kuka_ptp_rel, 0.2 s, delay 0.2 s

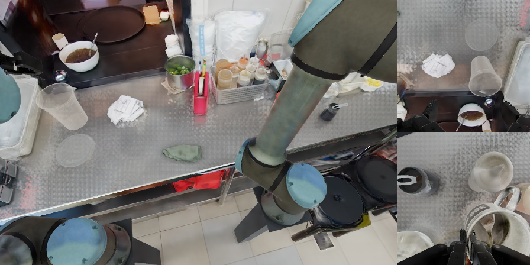R joints 38 -77 109 -123 -90 -32, 431 -642 112, 0 0 -100, 32 95 0, 6. L joints 73 -127 112 -105 -83 -14, 376 367 431, 49 -1 -87, 2 100 -1, 88. Camera -123 32 808, 52 -13 -84, -24 -97 0

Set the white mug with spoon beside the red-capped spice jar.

R: PTP_REL {A1 0.25, A2 0.91, A3 0.28, A4 -0.96, A5 -0.39, A6 0.77}
R: GRIP(0.3)
